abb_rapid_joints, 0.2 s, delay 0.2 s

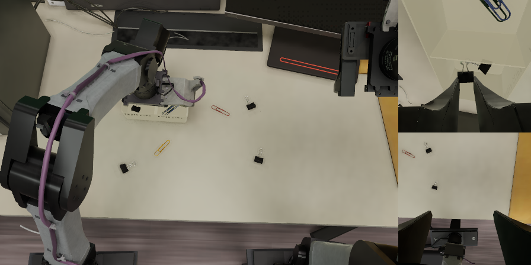R joints -10 84 111 -87 -5 -9, 273 -271 318, 50 -1 -86, 0 -100 1, 87. L joints -20 113 79 -44 -3 76, 394 136 38, 22 -2 -98, -97 9 -22, 19. Camera 2 11 818, 35 -3 -93, -2 -100 3
T_ROB_R: MoveAbsJ [-10.4,84.3,110.9,-86.8,-4.5,-9.0], vmax, fine, tool0;
T_ROB_R: g_MoveTo 86.9;
T_ROB_L: MoveAbsJ [-19.8,113.0,79.4,-44.2,-3.3,75.9], vmax, fine, tool0;
T_ROB_L: g_MoveTo 18.5;

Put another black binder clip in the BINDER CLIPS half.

T_ROB_R: g_MoveTo 87.0;
T_ROB_L: MoveAbsJ [-19.4,115.0,78.5,-43.5,-2.8,75.5], vmax, fine, tool0;
T_ROB_L: g_MoveTo 0.0;
